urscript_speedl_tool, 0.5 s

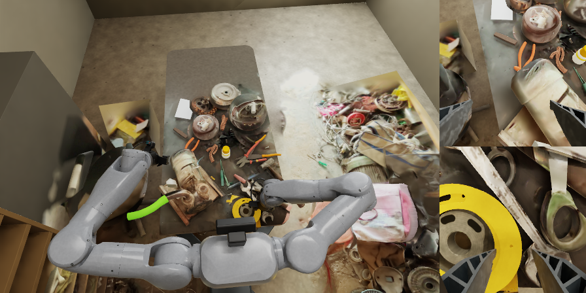R 180 1242 366, -9 100 0, 100 9 1, 37. L -294 1000 537, 10 82 56, 98 1 -20, 83. Camera 1282, -1 86 51, 100 2 0

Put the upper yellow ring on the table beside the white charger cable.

speedl(in_tool([-0.005, 0.002, 0.017, 0.02, -0.01, 0.00]), a=5) # right
rq_move(144) # right
speedl(in_tool([0.000, 0.000, 0.000, 0.00, 0.00, 0.00]), a=5) # left
rq_move(0) # left
